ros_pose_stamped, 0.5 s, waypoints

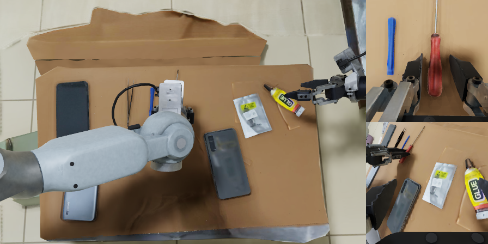R 529 -287 104, 29 79 -54, 44 -61 -66, 92. L 557 -25 14, 49 -9 -87, -19 -98 0, 31. Camera 118 16 1211, 32 -4 -95, -14 -99 0
right_pose: {position: {x: 0.5290, y: -0.2867, z: 0.1042}, orientation: {x: -0.865, y: -0.140, z: -0.233, w: 0.421}}
right_gripper: {position: 0.0919}
left_pose: {position: {x: 0.5565, y: -0.0249, z: 0.0136}, orientation: {x: 0.961, y: -0.095, z: 0.257, w: 0.023}}
left_gripper: {position: 0.0306}

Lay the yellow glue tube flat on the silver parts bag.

right_pose: {position: {x: 0.5327, y: -0.2866, z: 0.0908}, orientation: {x: -0.885, y: -0.187, z: -0.236, w: 0.355}}
right_gripper: {position: 0.0618}
left_pose: {position: {x: 0.5511, y: 0.0008, z: 0.0484}, orientation: {x: 0.961, y: -0.095, z: 0.257, w: 0.024}}
